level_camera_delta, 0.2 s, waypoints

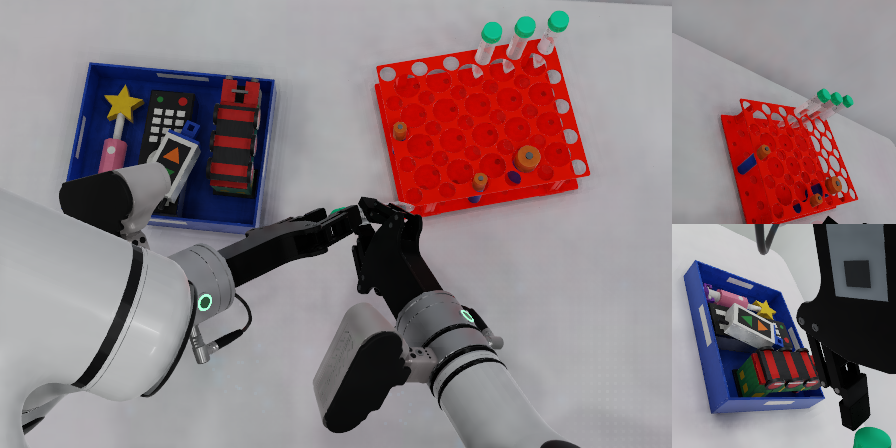R 28 773 222, -33 54 77, 38 -67 63, 16. L -5 733 208, 67 56 49, 70 -70 -15, 35. Camera 932, 0 96 27, 100 0 0

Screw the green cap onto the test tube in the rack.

R500500500500500500484 L497503501500499501501
